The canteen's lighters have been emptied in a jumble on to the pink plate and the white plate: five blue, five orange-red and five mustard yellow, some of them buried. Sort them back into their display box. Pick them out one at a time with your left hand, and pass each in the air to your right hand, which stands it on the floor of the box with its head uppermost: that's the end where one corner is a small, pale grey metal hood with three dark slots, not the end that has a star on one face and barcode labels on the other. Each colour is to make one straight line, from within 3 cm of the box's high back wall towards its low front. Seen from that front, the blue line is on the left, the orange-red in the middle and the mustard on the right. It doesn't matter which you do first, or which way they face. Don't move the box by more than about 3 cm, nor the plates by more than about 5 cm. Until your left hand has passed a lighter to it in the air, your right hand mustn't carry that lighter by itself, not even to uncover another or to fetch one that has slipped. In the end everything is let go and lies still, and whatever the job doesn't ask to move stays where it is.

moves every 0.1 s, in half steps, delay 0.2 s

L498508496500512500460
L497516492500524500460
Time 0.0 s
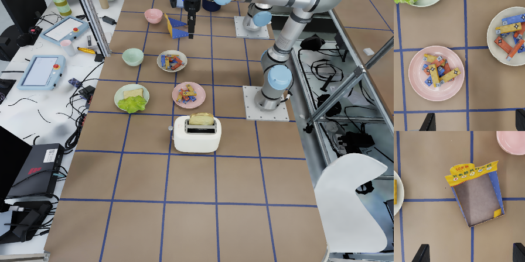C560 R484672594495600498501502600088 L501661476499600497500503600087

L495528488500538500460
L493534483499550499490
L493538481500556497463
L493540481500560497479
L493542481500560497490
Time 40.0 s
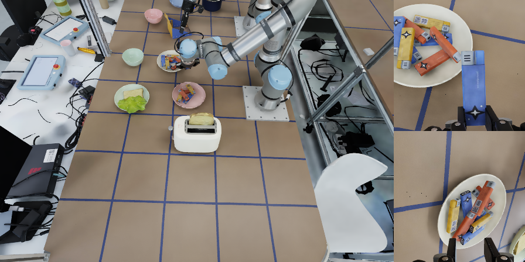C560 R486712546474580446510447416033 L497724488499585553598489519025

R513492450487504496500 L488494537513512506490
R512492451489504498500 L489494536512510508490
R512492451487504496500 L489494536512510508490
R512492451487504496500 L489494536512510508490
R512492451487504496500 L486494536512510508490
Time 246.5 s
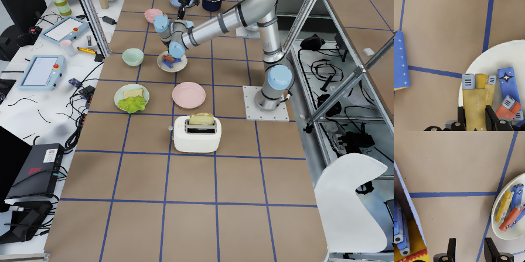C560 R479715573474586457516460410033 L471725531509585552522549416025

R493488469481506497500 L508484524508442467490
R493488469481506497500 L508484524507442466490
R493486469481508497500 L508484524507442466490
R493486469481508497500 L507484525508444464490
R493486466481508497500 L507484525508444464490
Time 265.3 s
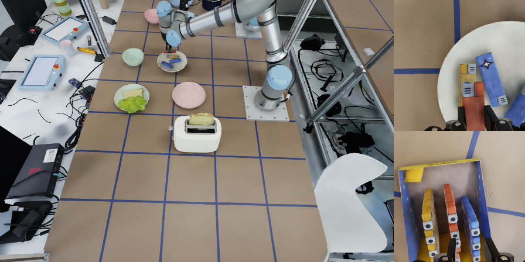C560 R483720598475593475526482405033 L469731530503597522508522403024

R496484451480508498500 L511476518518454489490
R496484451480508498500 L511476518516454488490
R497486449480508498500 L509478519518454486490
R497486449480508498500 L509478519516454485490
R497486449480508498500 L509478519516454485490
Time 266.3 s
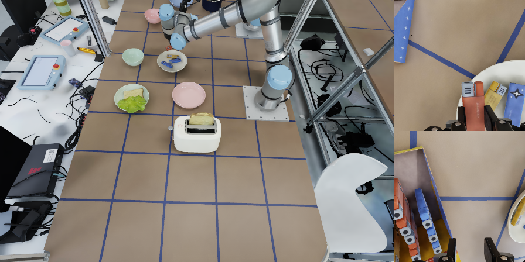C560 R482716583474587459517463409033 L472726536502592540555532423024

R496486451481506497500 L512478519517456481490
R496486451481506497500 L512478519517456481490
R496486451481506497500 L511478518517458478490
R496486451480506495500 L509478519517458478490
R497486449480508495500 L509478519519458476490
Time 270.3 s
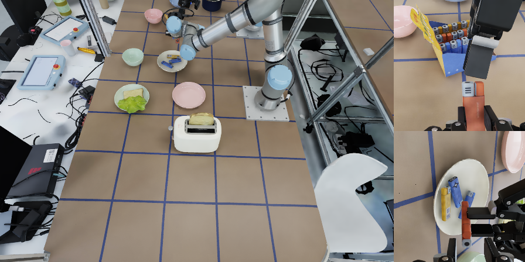C560 R480709555474569432499430429033 L480716547500571570600500500024

hold
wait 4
R500506497
R498514493
R499520486499498501500
R499526483
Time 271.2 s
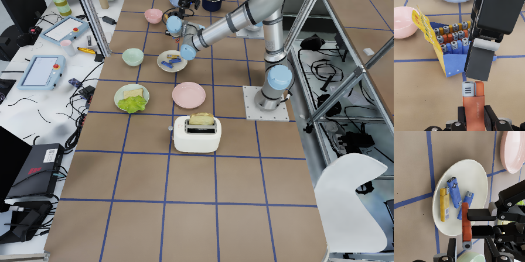C560 R480708555474569432500430429033 L480715547500571571600500500024

R500528479
R500530476
R500524479500500500491
R501518484500500500491
R500512492500500500486
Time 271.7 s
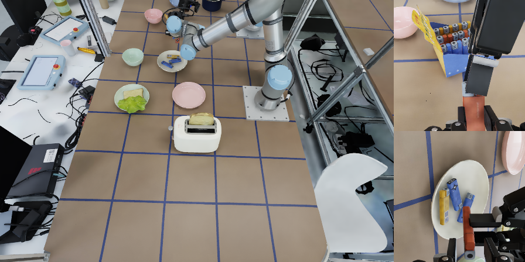C560 R480712552474568431501429430033 L479715547500571571600500500024

R501508496500500500486
R500506497500500500475
R500504500500500500475
R500504500500500500480
R500502500500500500481
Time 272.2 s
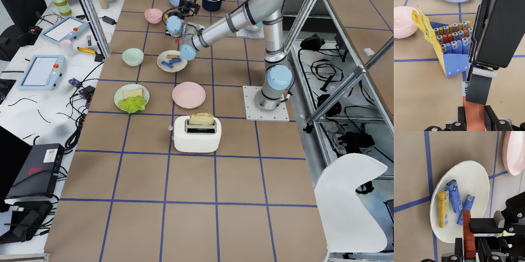C560 R480713551474568431501429430019 L479715547500571571600500500024

R500500500500500500488 L500500503501500499514
R500500500500500500488 L500498503501500499512
R500500500500500500488 L500498503501500499512
L500498503500500500512
L500498500500500500511
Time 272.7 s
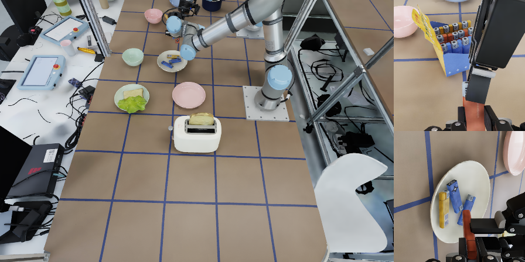C560 R480714551474568431501429429012 L479715547500571571600500500032

hold
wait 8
R499500510 L500500494
R501500520 L501500487
R502500531503500500490 L500502479
R501500541506500503490 L502502474499502501500
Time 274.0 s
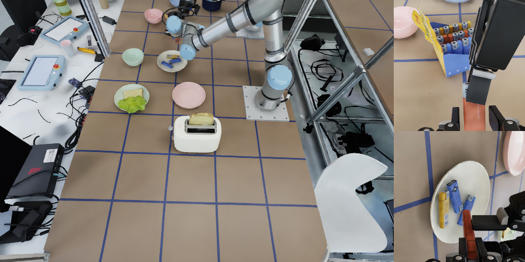C560 R480714551474568431501429430012 L479715546500571571600500500036

R504498547510498504490 L499502472495510509500
R507500549516496506490 L497504470488518516500
R508498551519494506490 L494506471483524522500
R511498550522494506490 L490506472482530526500
R511498550522494506490 L486504474480532528493
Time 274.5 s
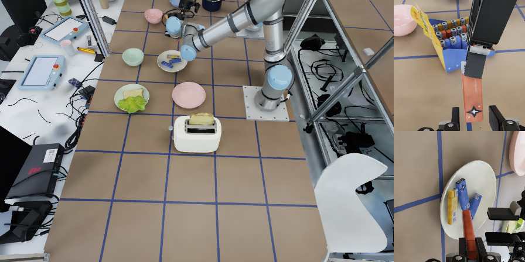C560 R481714558474571435503433426012 L479716542500574568600505494036

R514498550522494506490 L486506477480534528493
R514498550522494506490 L485506478479536527493
R514498550522494506490 L483506480479536527490
R514498550522492506490 L482508478479536527500
R514498550522492506490 L482508478477538525500
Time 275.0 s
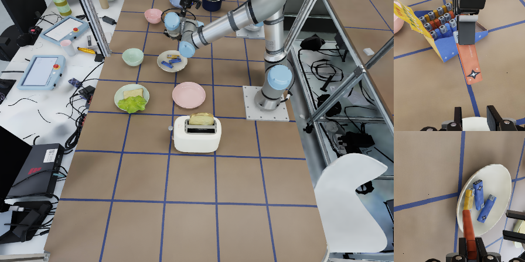C560 R483713564474577441508441420012 L477717539500580560596517477029

R514498550522492506490 L482510478477538525500
R514498550523492504490 L482512478477538522500
R514498550523492504490 L482512478477540522500
R515498552523492504490 L482512478478540521500
R517498550523492504490 L481512480478540521500
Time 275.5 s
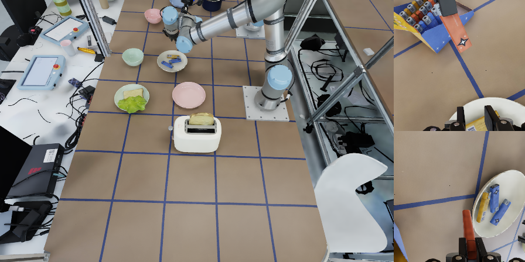C560 R485713571474582449513451414012 L475718535500586551587525457026

R517498550523492504490 L481512480478540521500
R515498549521492503490 L481512480478540518500
R514498550521492503490 L483510480478542518500
R514498550521492503490 L483510480478542515500
R514498550521492503490 L483510480478542515500
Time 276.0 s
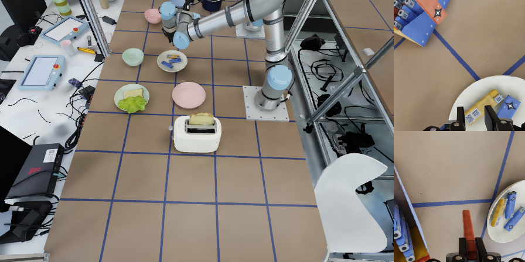C560 R487713578474587458518461409012 L472719532500591540573528437026

R515498552521492503490 L482512478478542515500
R515498552521492503490 L481512480477542514500
R515498552521492503490 L481512480478544512500
R515498552523490502490 L481512480478544512500
R515498549523490502490 L482510478478544510500
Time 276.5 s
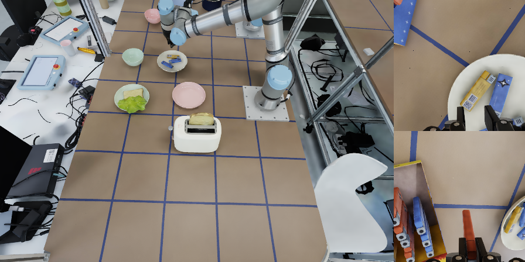C560 R489712586474591467523473406012 L469720528500596528553524419026

R515498549523490502490 L483510480478542510500
R512498538517492502490 L486508485483534507500
R510498536516494501490 L486508485485532505500
R510500533514494499490 L488508486485530505500
R510500533514494499490 L489508488488528505500
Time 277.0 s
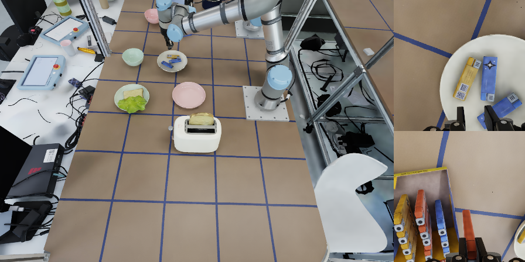C560 R491712592474593475527482405012 L467721525500598519536518408026

R509500532513494501490 L489508488486528504500
R509498532513494501490 L488508489488526505500
R509498529513496501490 L490508491487524502500
R508498526511496499490 L490508491489522503500
R507498525511496499490 L491508492490520502500
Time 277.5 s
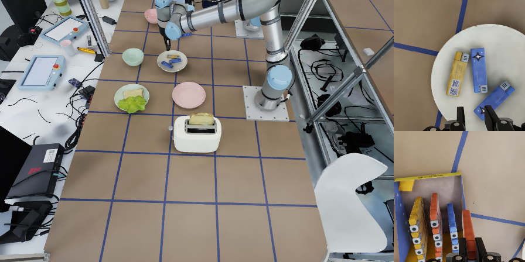C560 R492712596475595480530488405012 L465722523500599512522512403026

R507500522508496500490 L491508492490520502500
R505500521508496500490 L493508493492518500500
R505500521507496501490 L494506495492516500500
R505500518507498501490 L494506495493514499500
R505500515506498500490 L494506495494512500500
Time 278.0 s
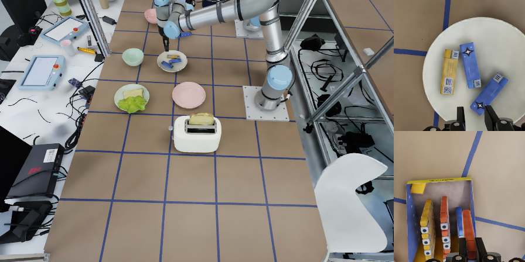C560 R493712600475596485532493406012 L464723522500600507511507401026

R504498514 L496506496494510500500
R502498513506498500490 L496506496494510500500
R503500511 L497504497494510500500
R503498511 L497504497496510499500
R503498511506498500490 L497504497497508500500
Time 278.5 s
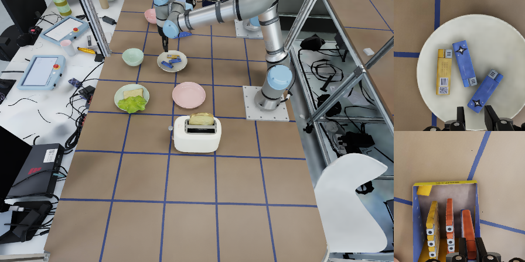C560 R494712601476596487533496406012 L463723521500600504506504400026

R503498511 L496504499497508500500
R503500511 L496506499497508500500
R503500511506498500490 L496506499497508500500
R503500511 L496506499496508499500
R503500511 L497504497496508499500
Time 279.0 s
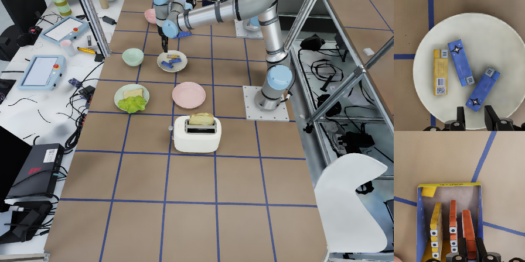C560 R494712603476596489534498406012 L463723520500600503501503400026

R503500511 L497504497496508499500
R502500510503498500490 L497504497496508499500
R502500510 L499504499497508500500
R502500507 L497504500
R502500507 L499504501
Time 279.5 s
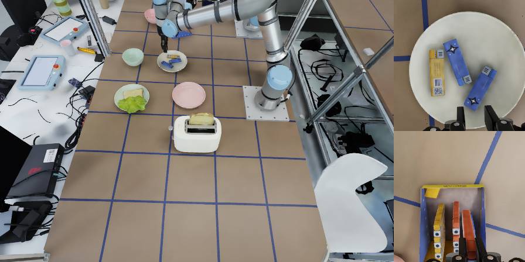C560 R495711604476596490535499406012 L462723519500600500497500400026

R502500504 L499504501
L499504501
L499504501
hold
hold
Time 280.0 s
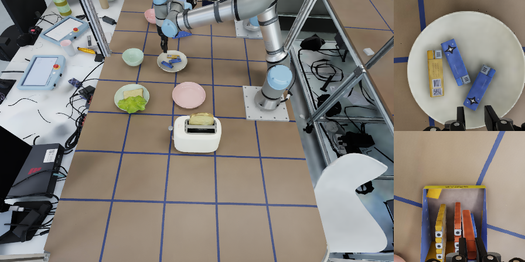C560 R495711604476597490535500406012 L462724519500600500495500400026

hold
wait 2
R499510501 L499508499499506501508
R496518504 L496518499496514502508
R496528507 L494528497493524505508
R493536510 L494538497493532505508
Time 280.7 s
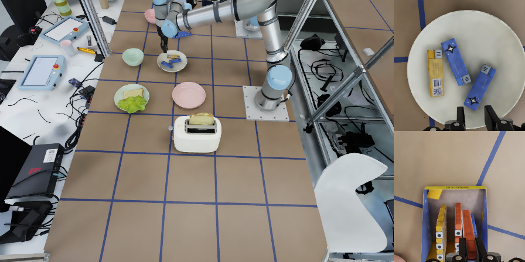C560 R495712605476597491535500406012 L462724520500600499493499400029

R493542510 L493544496490536505500
R493544510 L493546496490540505500
R495546509 L493548496490540505500
R495546509 L493548496490542505500
R496548504 L493548496490542505500
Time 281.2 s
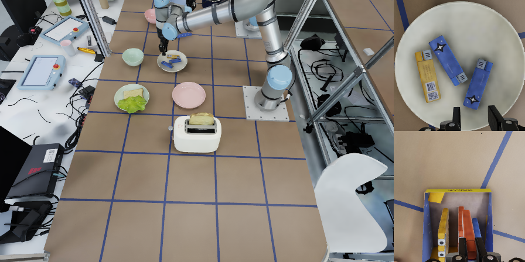C560 R494717606476597491535500406012 L460730519497600496477495403034

R497548503 L493548496489542503500
R497548500 L494548495489540503500
R497548500 L494548495489540503500
R496548499 L494548495490532502500
R496548499 L496548496493524502500
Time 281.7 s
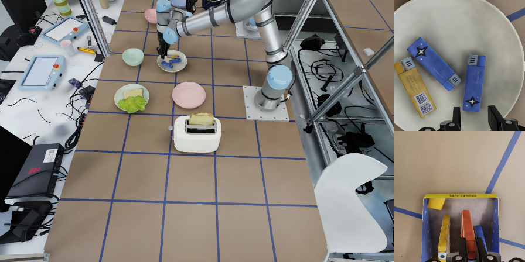C560 R494725607476597491535500406012 L459737519492599491455489411034

R494544497 L497544494497514500500
R494540497 L498538496497508500500
R496534496 L500532497
R496528496 L501526496
R497524497 L501524496
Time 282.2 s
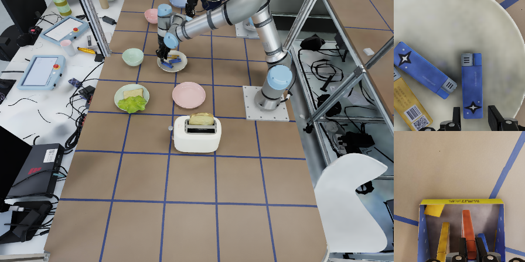C560 R493731607476597491535500406012 L458743518491599490449487415034

R497520497 L501522496
R499514499 L501516496
R500510497 L501512496
R500506497501500499514 L503508497501500499465
R500504497501500499506 L503506497501500499465
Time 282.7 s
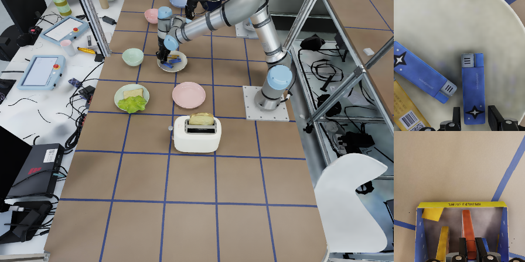C560 R493734607476597491535500406012 L458745518491599490448486416034

R500502497503500500506 L503504497501500499465
R500502497500500500506
R499494499 L501496501500500500475
R497488500 L501490501500500500476
R497476500 L501482501499500499476
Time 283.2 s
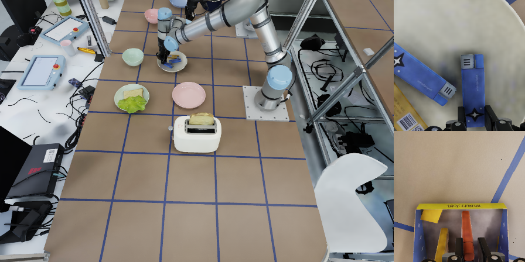C560 R493734607476597491535500406018 L458746518491599490448487415024

R497468500 L504474501
R499460501 L503464503
R499454501 L499456504
R499452499500500500516 L500456508503494503490
R497452494500500500516 L502456510506490503490
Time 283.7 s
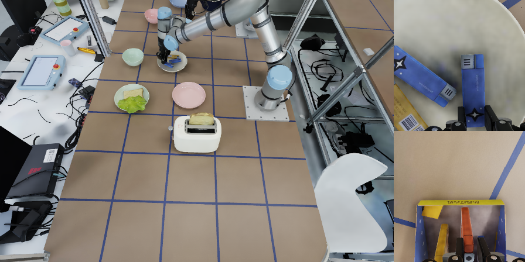C560 R493730607476597491535500406018 L459743518492599490448487416024

R495456488497502500516 L505460512511478502490
R492460479493504502516 L506464514516468503490
R490464472489506501500 L506468514520460502490
R488470465486506501500 L509472514523456502490
R487474461483508501500 L508474515524454500490
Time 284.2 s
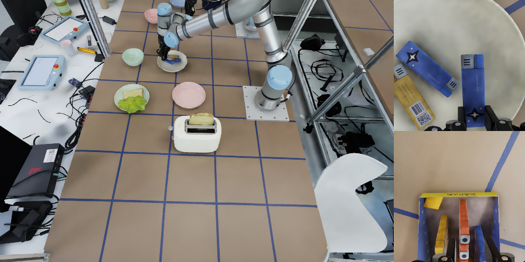C560 R492724605476597490534499406034 L459739519492600494457491410024

R485478457483508501500 L508474515524452500490
R485480457480508501500 L509476517524452497490
R485482454480508501500 L509476517524452497490
R485484454480508501500 L511476518524450497490
R485486454482510500500 L511476518524450495490
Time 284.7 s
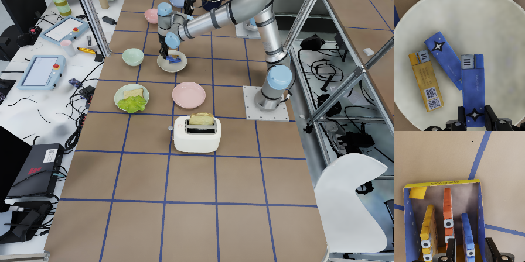C560 R490721598475595482530489405034 L461736521493600505482504402024

R485488454482510500500 L511476518524450495490
R485488454482510500500 L511478518524452492490
R484488456480508498500 L511478518524452492490
R484486456480508498500 L511478518524452492490
R484486456480508498500 L511478518523452489490
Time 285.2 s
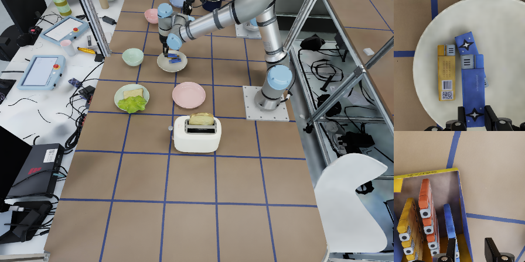C560 R488719592475593475526481405034 L463734524494599515505515401024

R484486456480508498500 L511478518523452489490
R485486454480508498500 L512478519525452487490
R485486454480508498500 L512478519523452486490
R485486454480508498500 L514480518523454486490
R484486456480508498500 L514480518523454483490
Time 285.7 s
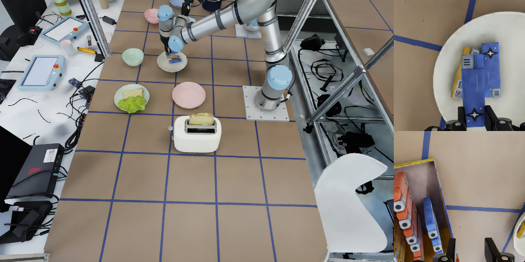C560 R486718586474591466521471407034 L464732526495597526531526408024

R484486456480508498500 L514480518523454483490
R484486456480508498500 L512480519522454482490
R484486456480508498500 L512480519523454480490
R484486456481508497500 L512480519523454480490
R484486456481508497500 L512480519522456479490
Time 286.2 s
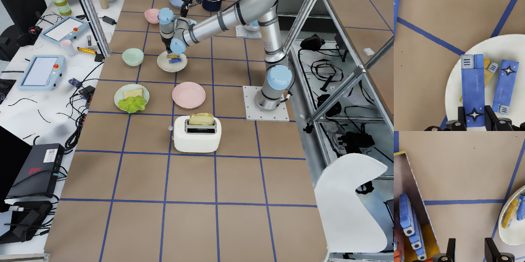C560 R484716579474587458517462409034 L467730529496593536554532422024

R484486456481508497500 L512480519523456478490
R484486456481508497500 L512480519523456478490
R484486456480506495500 L512480519521456476490
R485486454480506495500 L512480519523456475490
R485486454480506495500 L512480519521458473490
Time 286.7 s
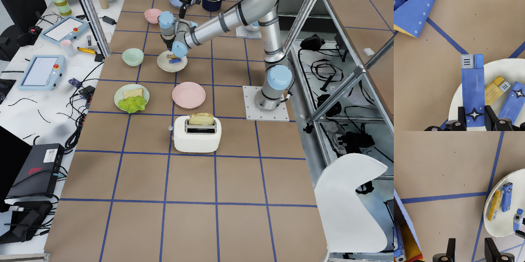C560 R481714572474583451512453413034 L469728532498589546574533441024

R485486454480506495500 L514480518521458473490
R484486456481506497500 L514480518521460473490
R487488467484506497500 L509482514516470479490
R488490468486506498500 L509484514516472479490
R489490471486504498500 L508484512515474481490
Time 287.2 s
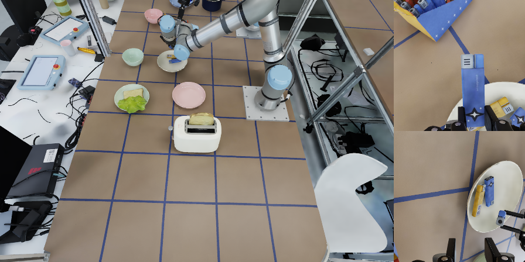C560 R479712565474578444508444418034 L471725534499583556589526463024

R490490472489504498500 L508484512513476482490
R490490472489504498500 L508484512513476482490
R492490474489504498500 L508486512513476482490
R490492475489504498500 L506486511512478481490
R490492478489504498500 L506488511510480482490
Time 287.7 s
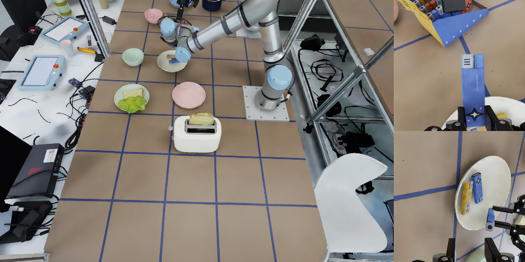C560 R478711561474575440505439421034 L472724536499579561595519477025

R492492479491502498500 L506488508509482484490
R492492482491502498500 L506488508509484487490
R493492483491502498500 L505490507508486488490
R493494483493502499500 L505490507508488488490
R495494485493502499500 L503490506507488490490
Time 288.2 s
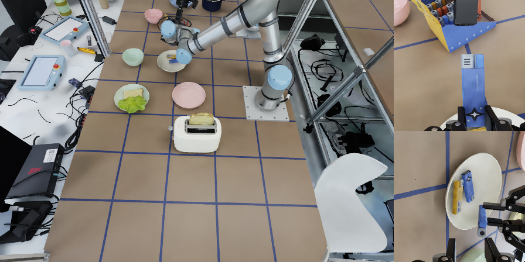C560 R476710558474573436503435424034 L473723537500576565598512486025

R495494488493502499500 L503490506505490491490
R497494489 L503492506505490491490
R495494490 L503492506504492493490
R495496490 L502492504504492493490
R497496492496500499500 L502492504504494496490
